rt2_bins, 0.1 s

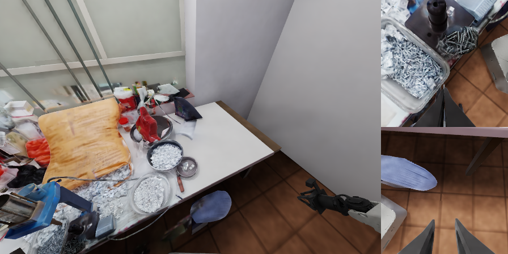R 400 -533 110, 47 27 -84, 50 -86 1, 30. L 109 675 106, 40 -19 -90, -37 -93 3, 1. Base. Camera 159 58 833, 74 2 -67, 2 -100 -1

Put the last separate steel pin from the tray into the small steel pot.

0 128 128 128 128 128 128 170 124 124 126 127 126 127 255 128 128 128
